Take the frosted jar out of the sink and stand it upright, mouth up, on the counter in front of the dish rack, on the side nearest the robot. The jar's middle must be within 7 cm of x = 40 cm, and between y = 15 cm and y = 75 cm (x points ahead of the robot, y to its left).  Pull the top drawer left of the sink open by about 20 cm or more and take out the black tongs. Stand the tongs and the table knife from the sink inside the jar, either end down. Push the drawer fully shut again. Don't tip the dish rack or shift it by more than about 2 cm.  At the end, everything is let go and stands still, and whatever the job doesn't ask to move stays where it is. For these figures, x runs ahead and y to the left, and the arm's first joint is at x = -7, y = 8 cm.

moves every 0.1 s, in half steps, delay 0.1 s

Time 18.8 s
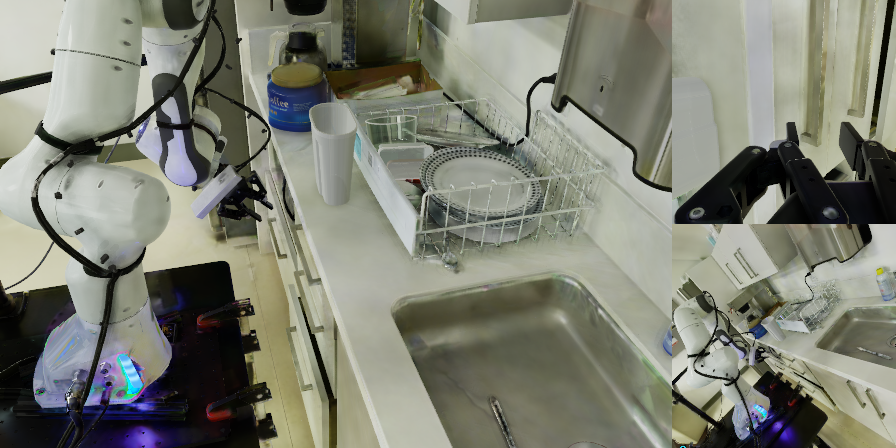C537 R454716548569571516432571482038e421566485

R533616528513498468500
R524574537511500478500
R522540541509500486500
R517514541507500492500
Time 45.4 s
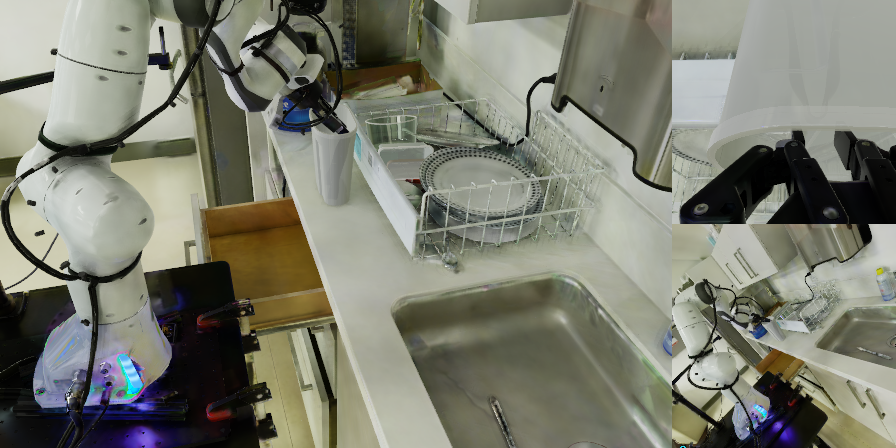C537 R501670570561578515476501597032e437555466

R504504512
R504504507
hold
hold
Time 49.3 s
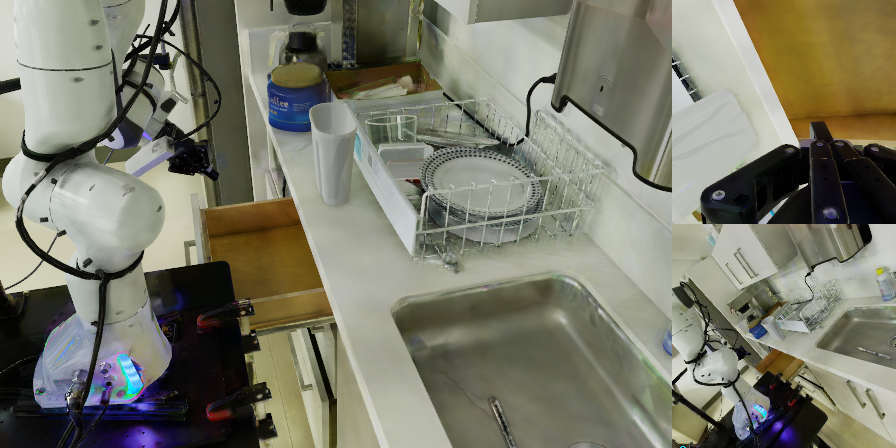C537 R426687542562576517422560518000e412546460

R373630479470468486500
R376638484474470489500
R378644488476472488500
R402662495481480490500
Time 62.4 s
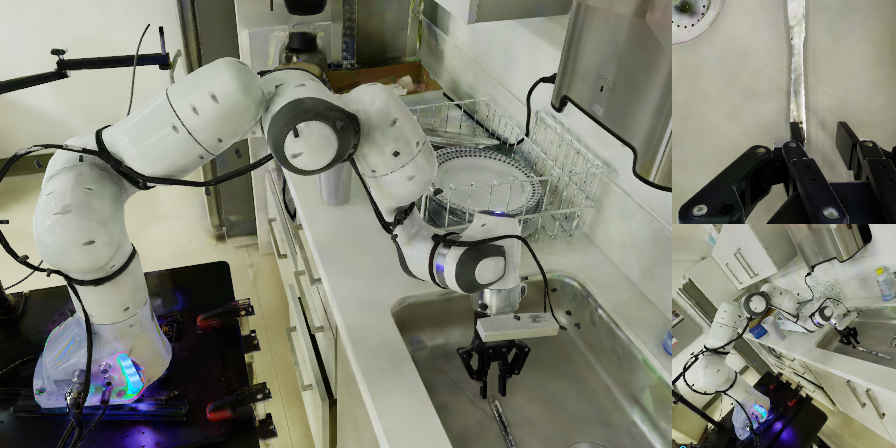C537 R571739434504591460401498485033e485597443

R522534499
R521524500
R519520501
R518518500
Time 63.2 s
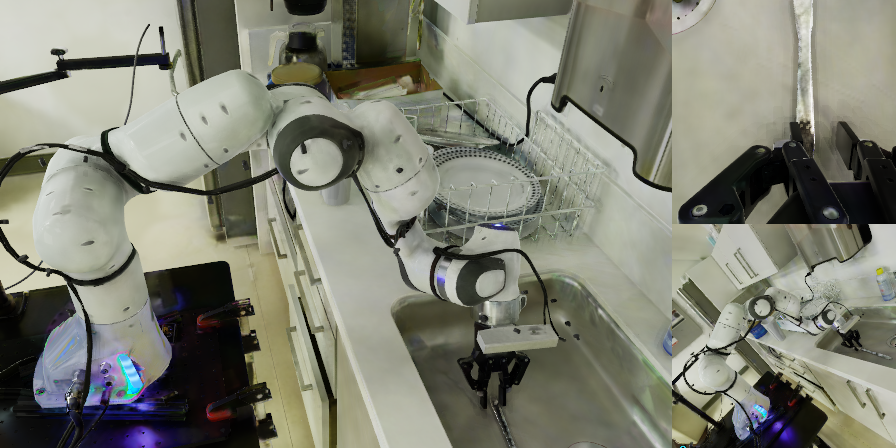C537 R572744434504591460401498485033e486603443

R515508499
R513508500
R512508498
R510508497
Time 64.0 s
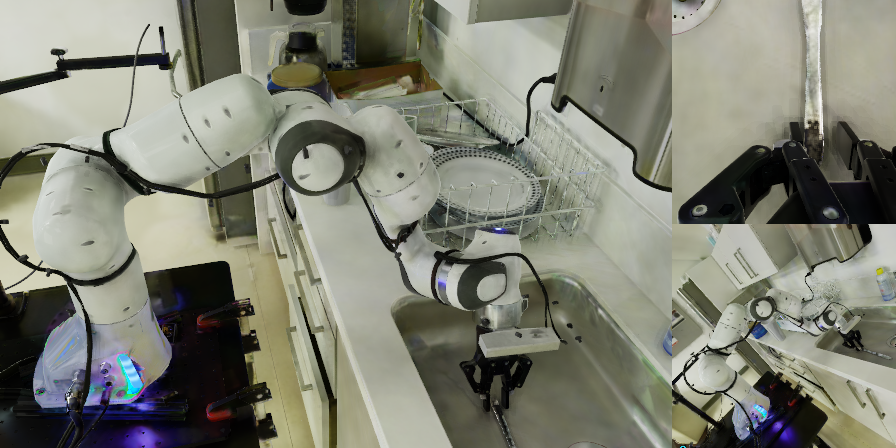C537 R574746434506591460401499485033e486605443

hold
hold
hold
R497500499500500500467
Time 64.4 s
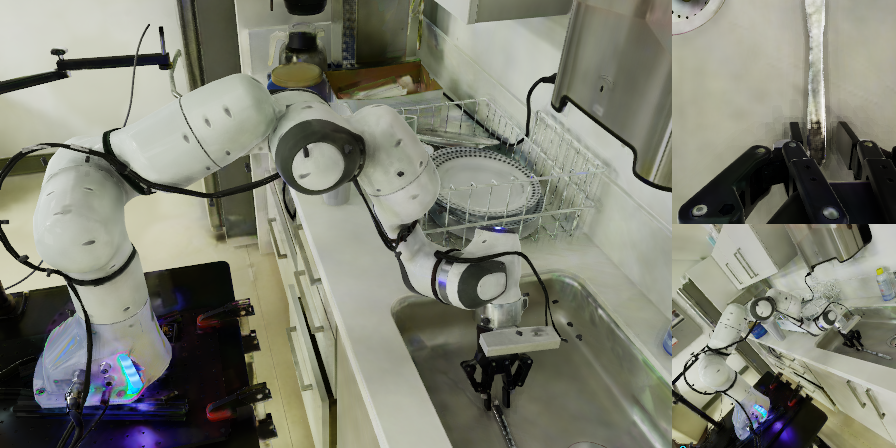C537 R575746434506591459401500484033e486605444

R497500499502500499467
R497500499502500499470
R496500500500500500479
R496500500501500502485
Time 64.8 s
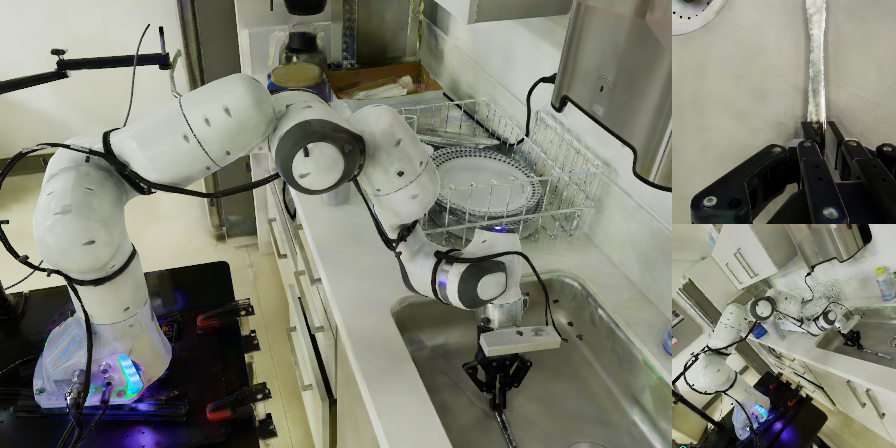C537 R575746434507591459401500484015e486605444

R496500500501500502485
R496500500501500502485
R496500500
R496500500
R496500500
R496500500
R496500500
R496500500
R496500500
R496500500
R496500500
R496500500
R496500500
R496500500
R496500500
R496500502
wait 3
R497462511
R496424518
R493374517502500499490
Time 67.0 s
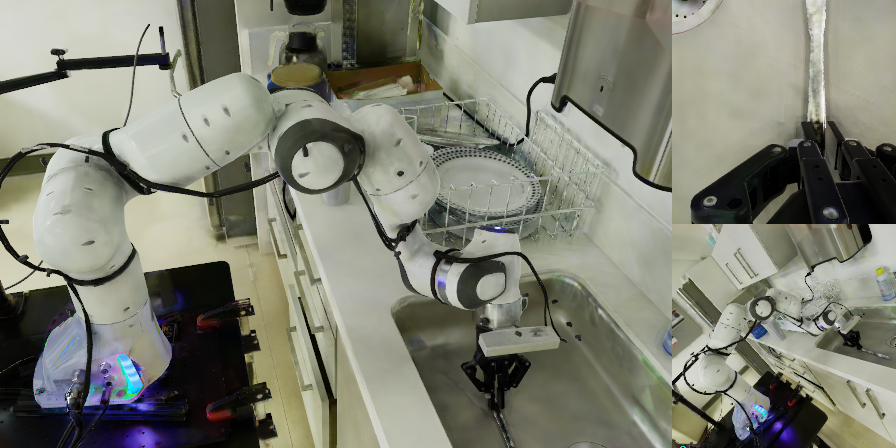C537 R574745434506592460401499484015e486603443

R492334511504500500490
R483304498507500501490
R471292488511500503490
R457290491516500505490
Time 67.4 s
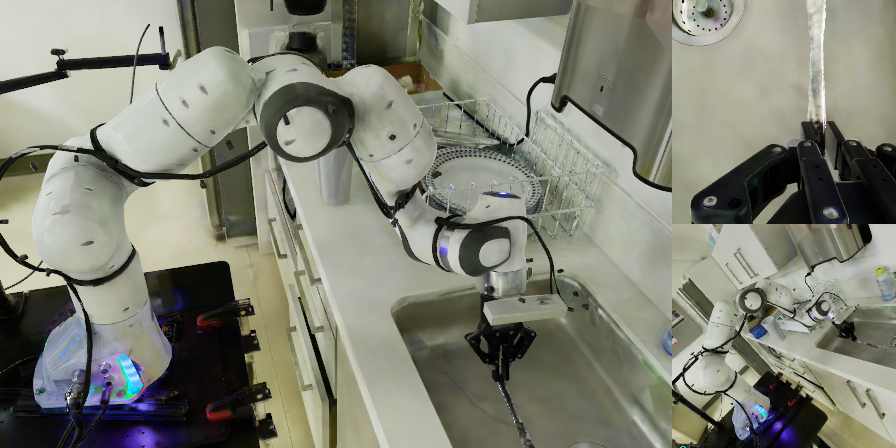C537 R574725437506592462401500483015e481588442

R446292501521500505490
R434304528523500506490
R424316554527500504490
R416336585530500505490
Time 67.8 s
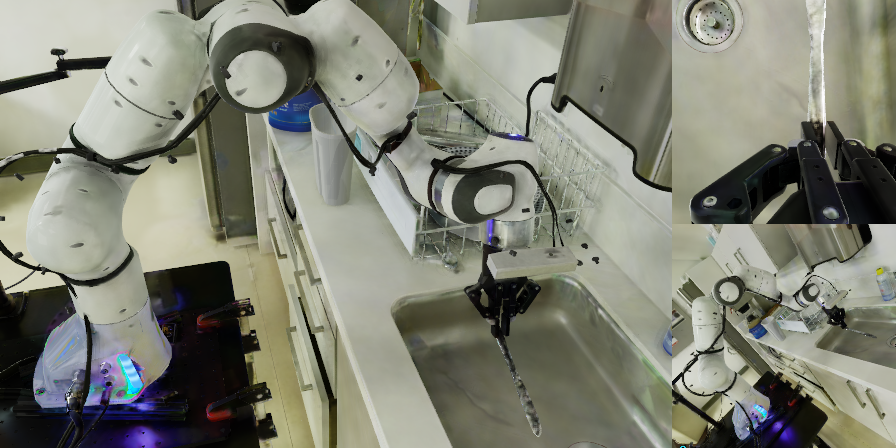C537 R568696439504596473401499483015e469567435

R412352603532500506490
R412362612532500506490
R416368615534500505490
R420368615534500505490
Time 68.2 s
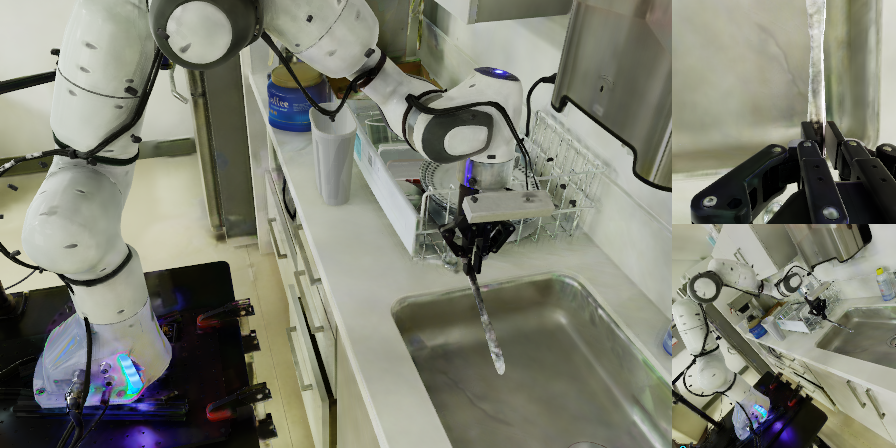C537 R555675456500599489402498482015e454553433

R424368613534500505490
R426368612533500503490
R428368613535500502490
R429368614535502502490
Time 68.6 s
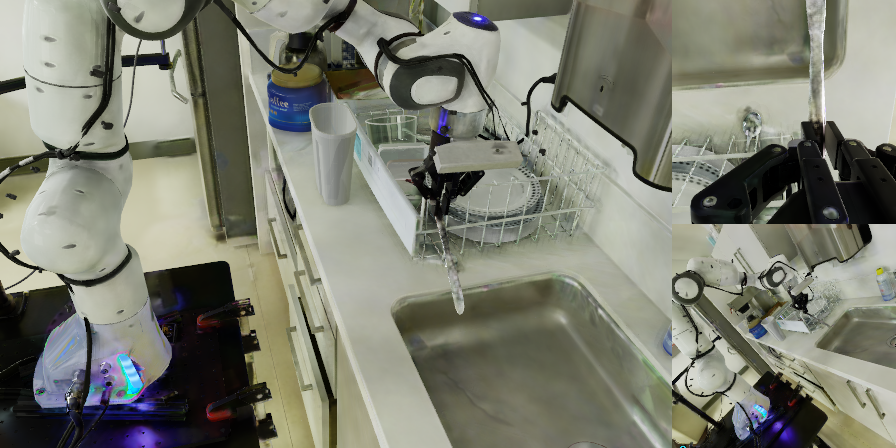C537 R542657476495600507402497480015e440545434

R430366616536502504490
R431370622536502504490
R432374629538500503490
R434384637538500503490
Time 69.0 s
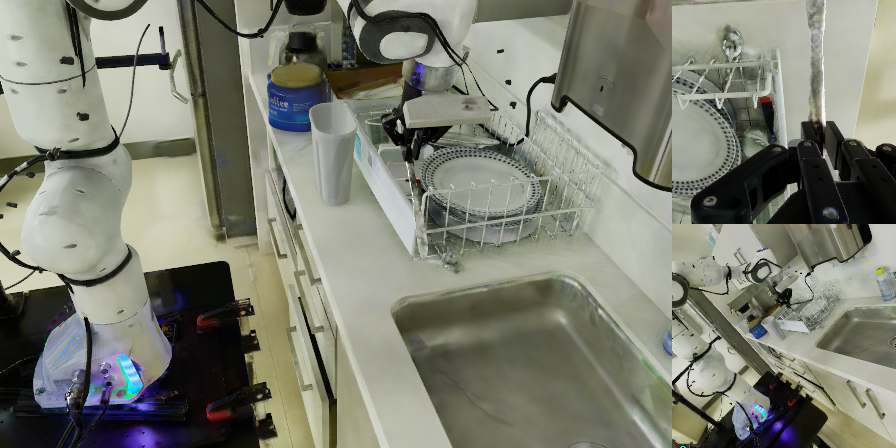C537 R529639496491597525402497480015e428541435

R434392641539500504490
R436402649540500504490
R438408653541500505490
R439418659541502505490
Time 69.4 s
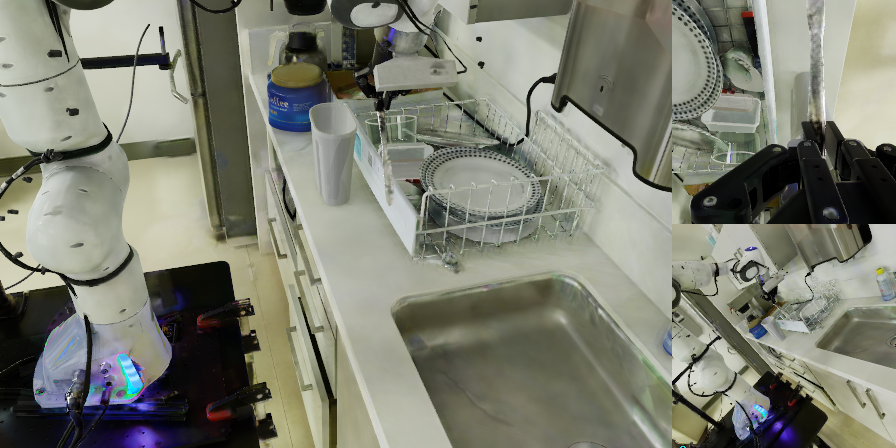C537 R516626518487590542403497478015e420540436

R446424664543502504490
R452434670543504504490
R456442673545504503490
R458448678545504503490
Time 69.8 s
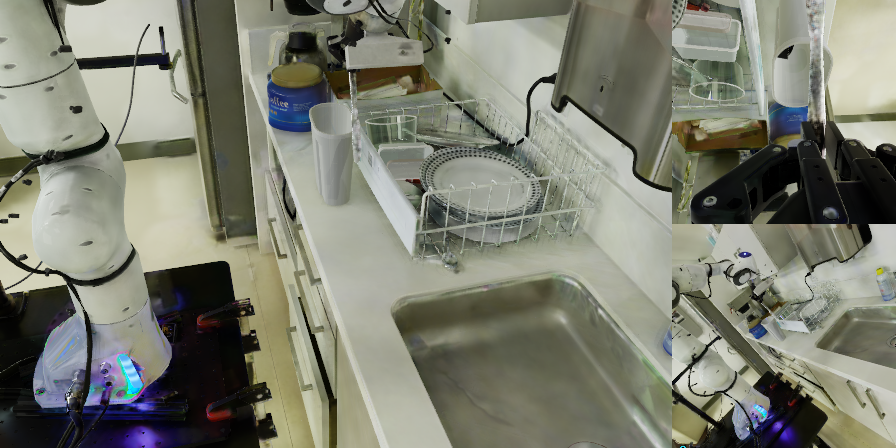C537 R503617543483579559403497476015e418540437

R462454681543502504490
R467458678541502505490
R474454677541502505490
R489456651537502505490
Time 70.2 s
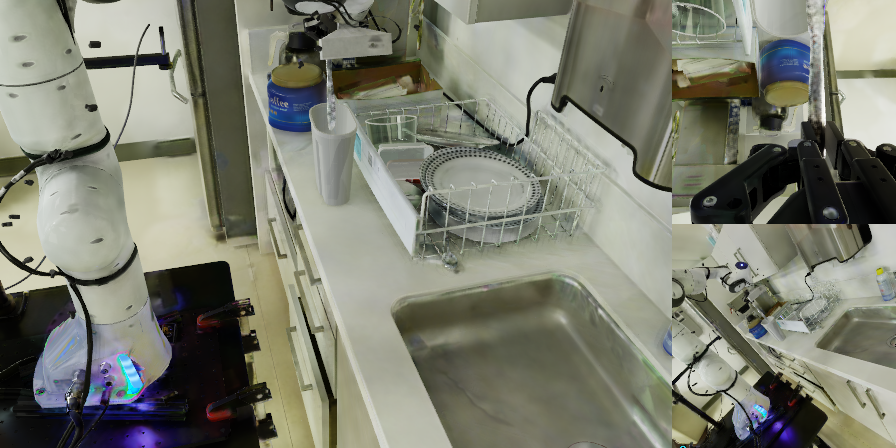C537 R490613568480565573403498475015e419541441

R501458626531504504490
R520464585522504504490
R532468556516504501490
R538470537512504501490
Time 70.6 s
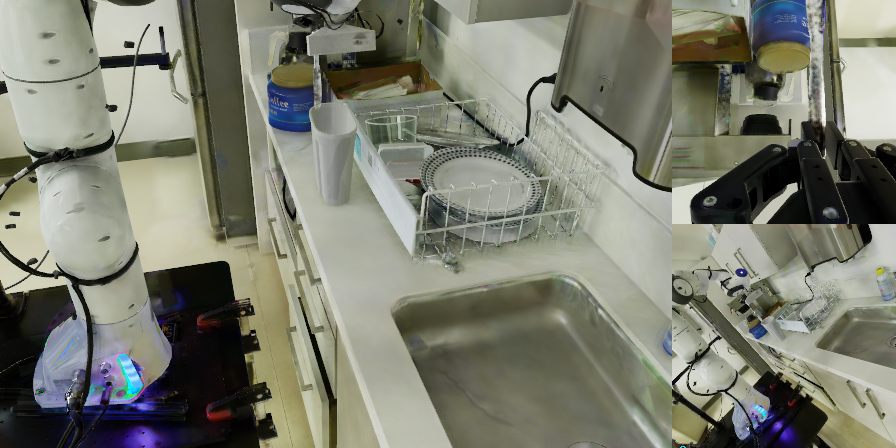C537 R484611582478556580403499474015e424542445

R538470530511506499490
R536470526509506500490
R534470525509506500490
R527476522507504501490
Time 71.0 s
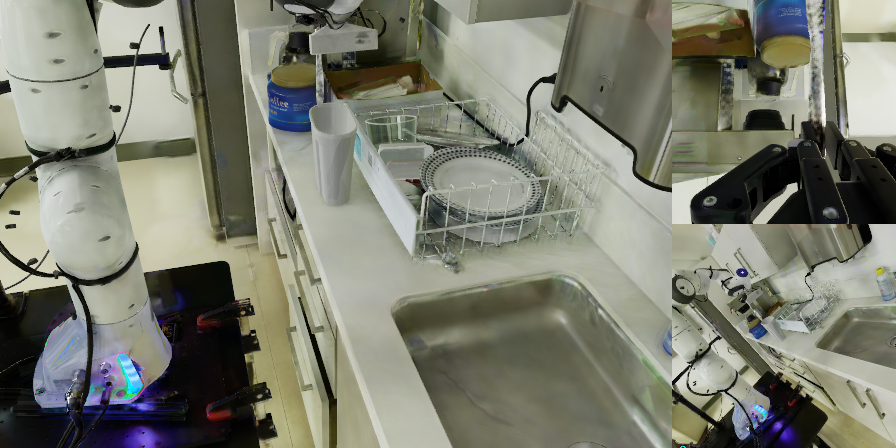C537 R486610584479554581403499475015e425543445

R519486515
R512494510
R505500504
hold
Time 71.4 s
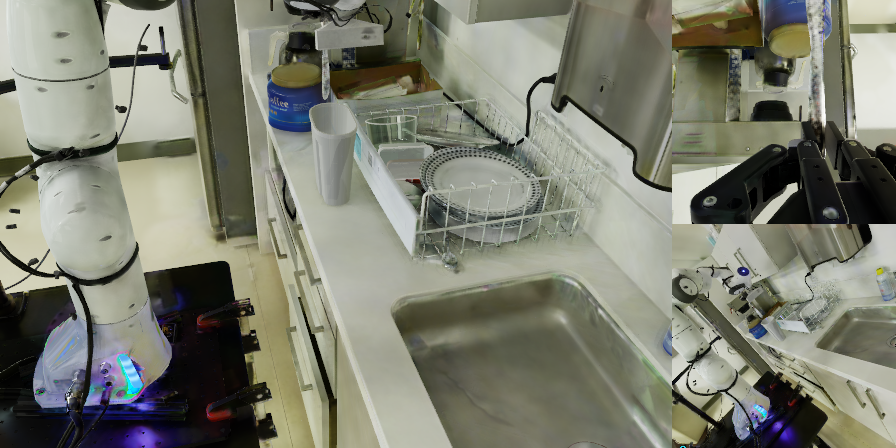C537 R490607586480552583403500476015e428543446

R496500497
R495498496
R497498495
R499498494
R499498494
R497498495
R497498495
R497498495
R497536495
R497574495
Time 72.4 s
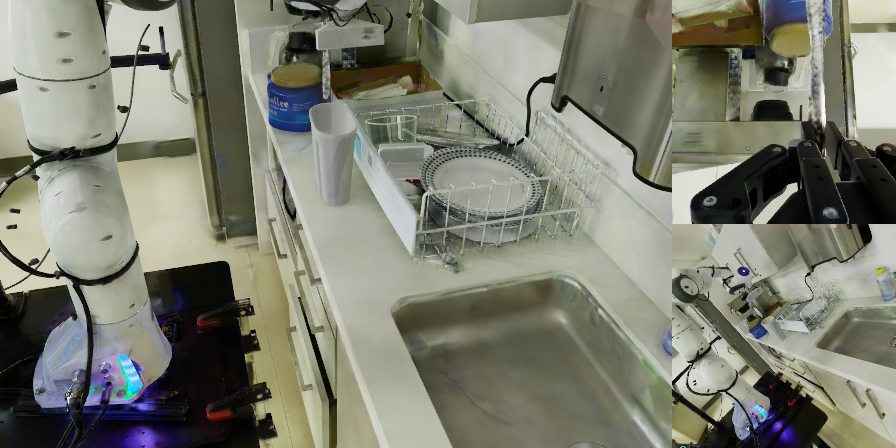C537 R490607587480552583403500476015e428544447

R498616496
R497642499
R499656503
R499656507
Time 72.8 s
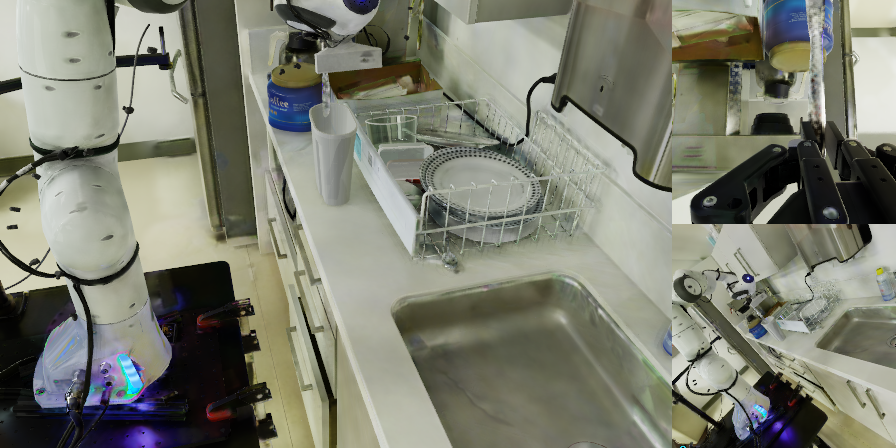C537 R489621585480552583403500477015e431545448

R500654509
R501650511
R499630512
R499612512
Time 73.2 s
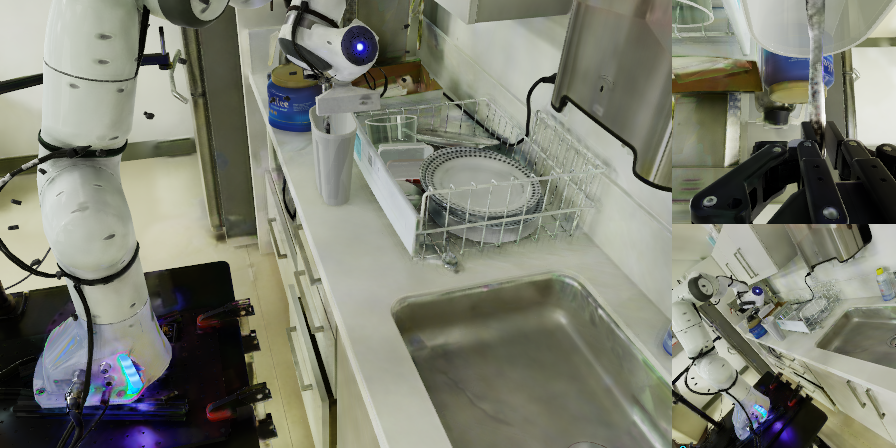C537 R489644585480553583403500477015e440550453

R500586513
R501568515
R502554517
R503550519
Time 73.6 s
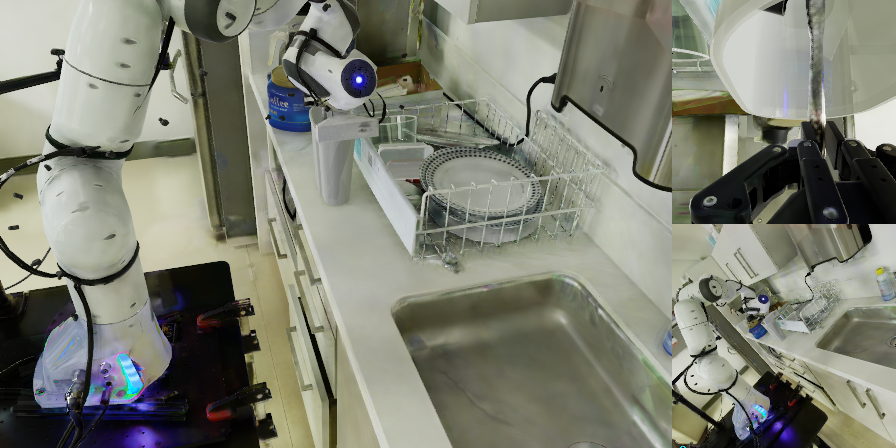C537 R489658584480553582403499476015e446555456

R503534519
R503522519
R503510519
R503504519
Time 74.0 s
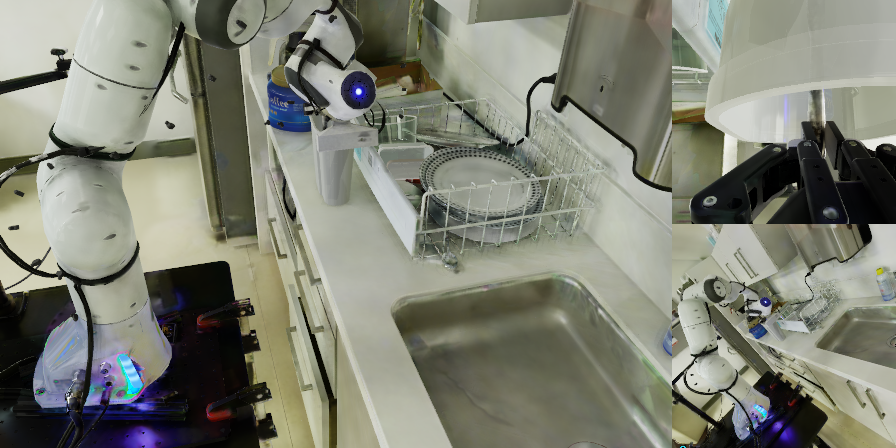C537 R489663584480553582403500476015e449557458

R502502517502500499517
R501504515502500499517
R500504513500500500517
R500506509501500502509
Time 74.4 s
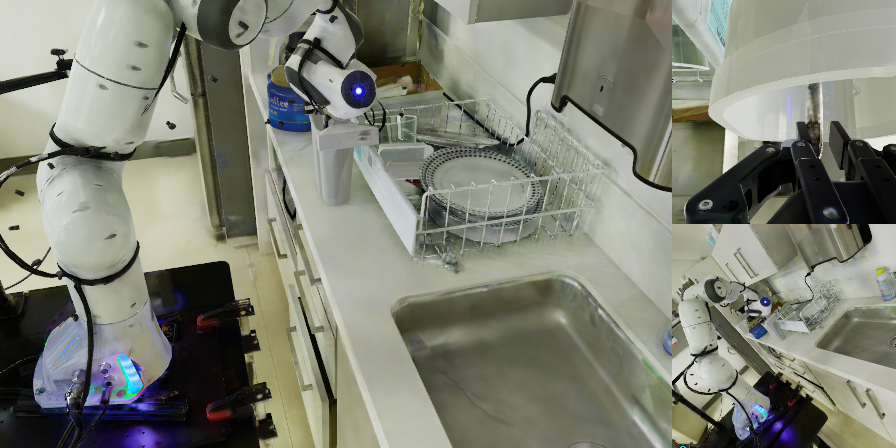C537 R489662585480553583403500476027e449557458

R500504504
hold
hold
hold
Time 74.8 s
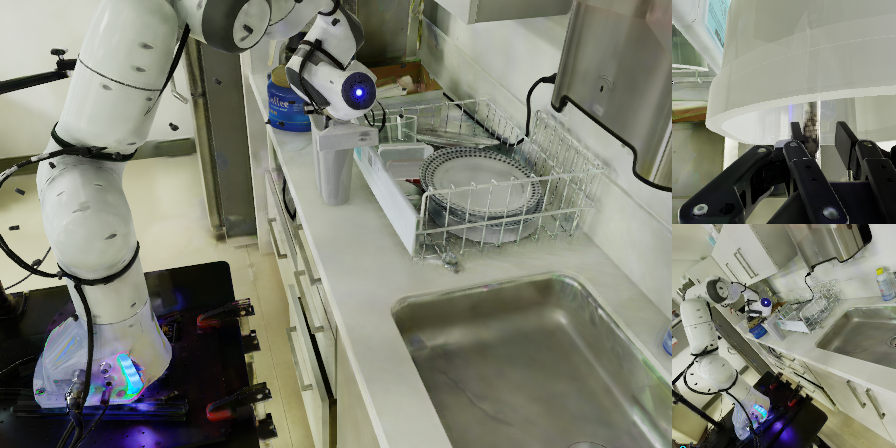C537 R489663587480552583403500476032e450558459

hold
hold
hold
hold
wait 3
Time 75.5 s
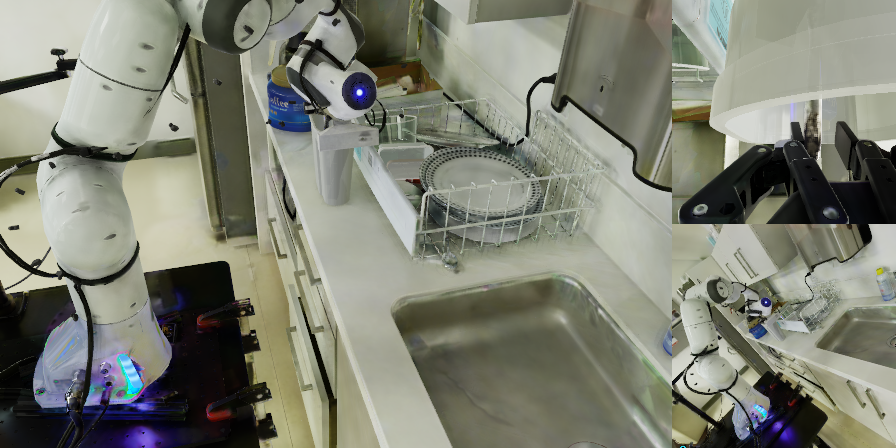C537 R490663587480552583403500477032e450558458

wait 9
R501476488
R503450480
R506426465500500500530
R504410452499500503530
R507394424497500504527
R508384400497500504518
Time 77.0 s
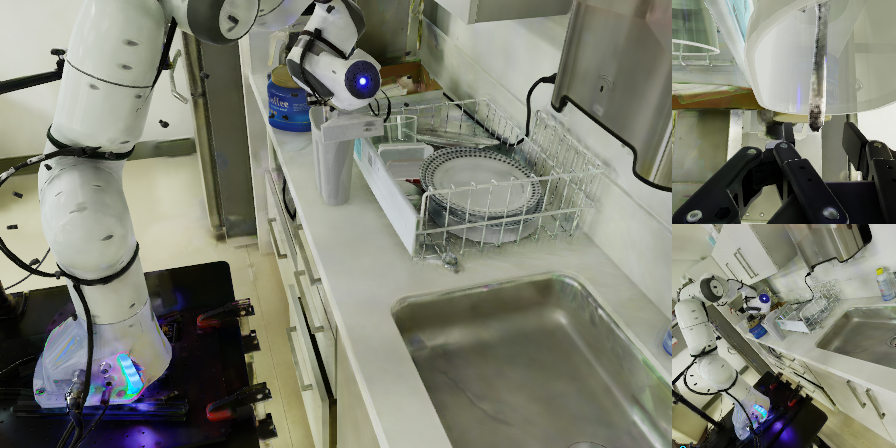C537 R492654583481552584403502476048e445554455

R511382388497500506509
R513384383497500506500
R506406400497500506500
R500426419497502506500
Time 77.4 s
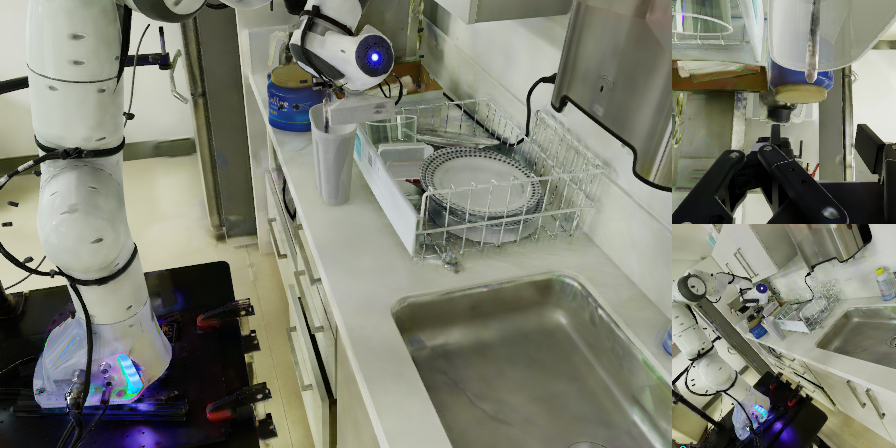C537 R496637569481551584403503476062e434545446

R492456450497502506500
R487478475497500506500
R487490489497500506500
R491494496498500508500
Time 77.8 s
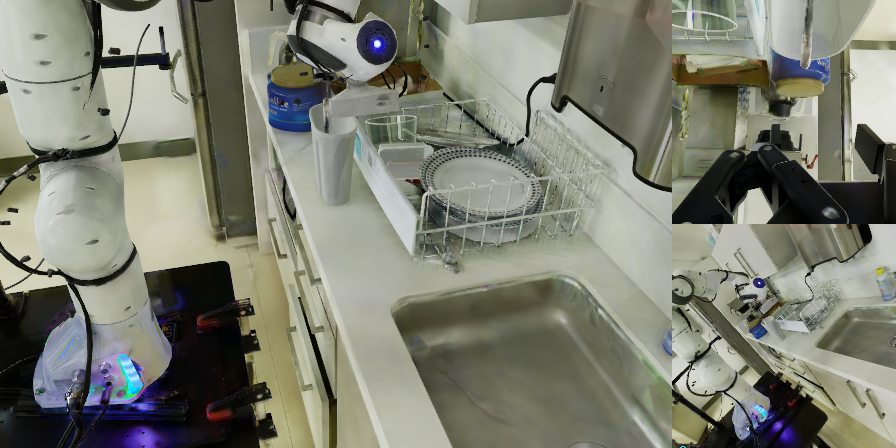C537 R497631561482552583403503476062e427542442

R495494498498500508500
R496490500499500507500
R497490499
R500490500
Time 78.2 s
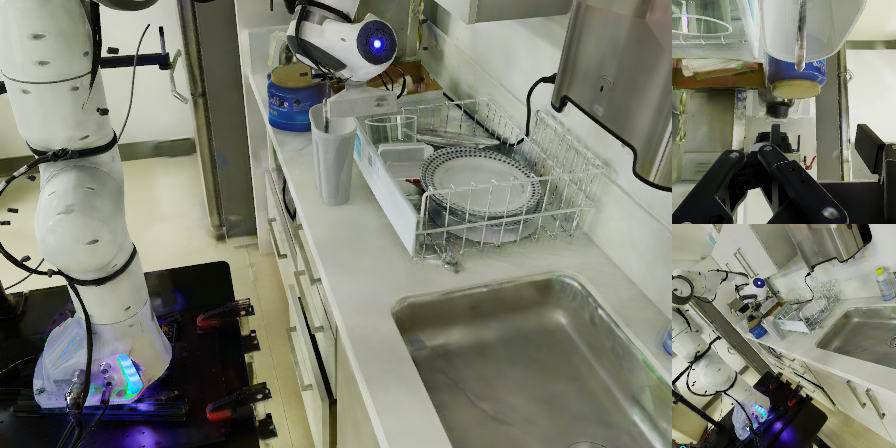C537 R496631561480552583403501476062e426542442

R501494502
R500496504
R500498504
R500500504
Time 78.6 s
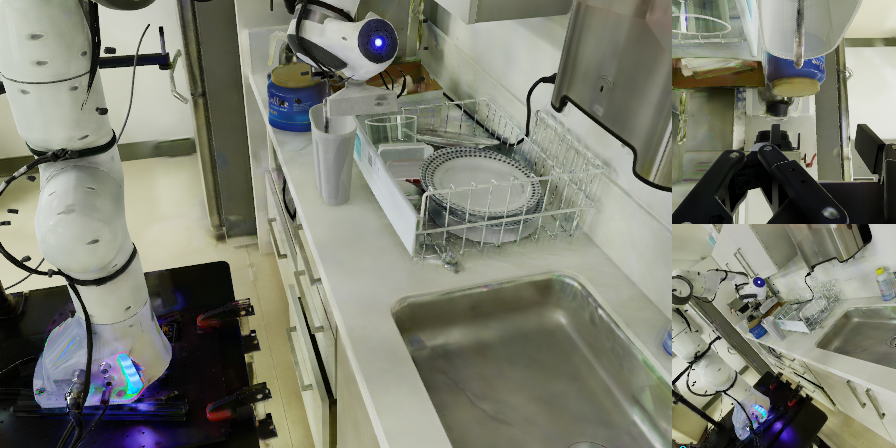C537 R495630561480552583403500476062e426542441

hold
R504500503
R504500503
hold
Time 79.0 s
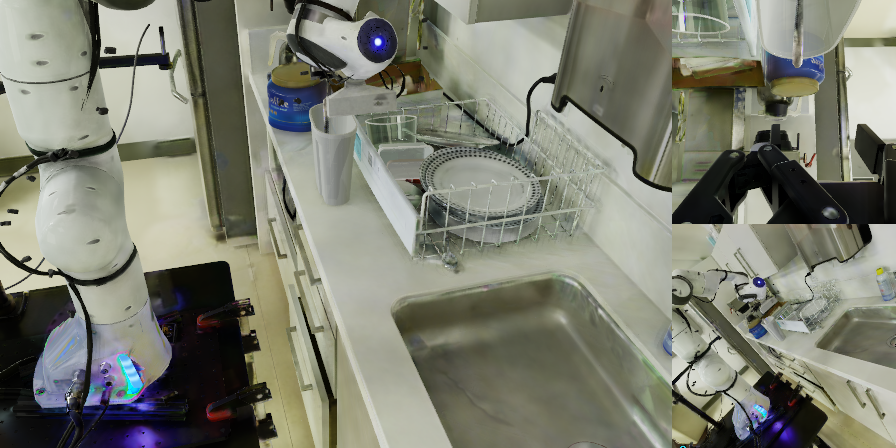C537 R495630561480552583403500476062e426542441

hold
hold
hold
hold
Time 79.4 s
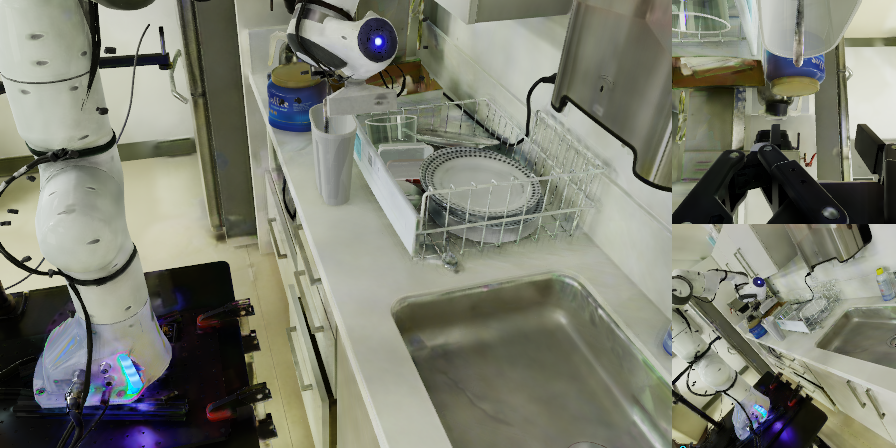C537 R495630561480552583403500476062e426542441

hold
hold
hold
hold
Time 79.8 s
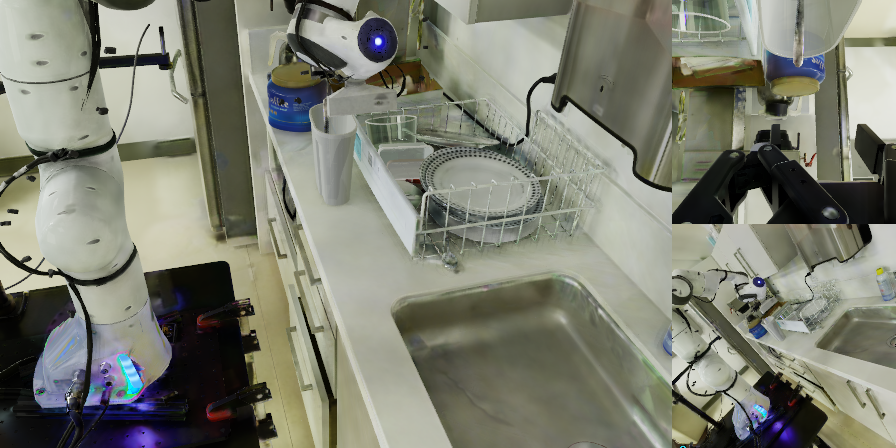C537 R495630561480552583403500476062e426542441

done
